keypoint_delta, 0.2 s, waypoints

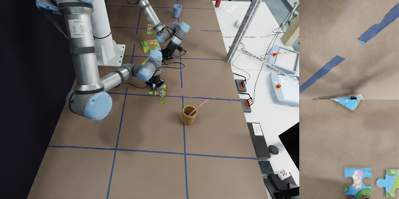R 28 986 783, 0 100 0, 100 0 -7, 24. L 99 985 1053, -51 76 -40, 61 0 -79, 0. Camera 1004, 0 82 57, 100 0 0

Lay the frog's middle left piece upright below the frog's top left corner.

R500483501495499501504499500 L499504502501500502500500502
